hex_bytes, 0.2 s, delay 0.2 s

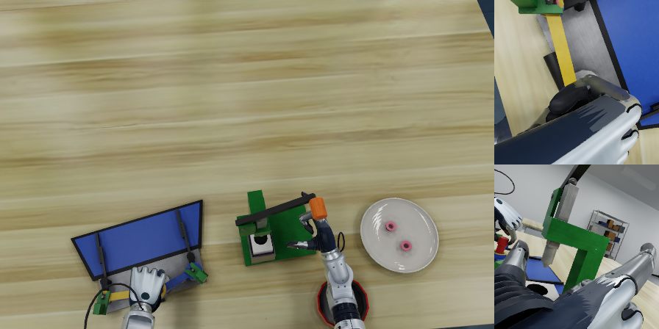R 82 858 269, -95 -28 13, 23 -34 91, 92, tips 24 40 136, 26 154 125, -1 78 86, -15 79 84, -29 84 78. L -230 935 141, -17 98 8, 10 -6 99, 25, tips -5 80 132, -8 119 132, 4 82 83, 18 84 81, 32 88 73. Camera 1030, -2 90 43, 100 2 0

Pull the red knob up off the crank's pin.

80080080080080080000080080080080080080080080080080080080080080080081D80A760805805802FFF800800800800800800800800800800800800800800800
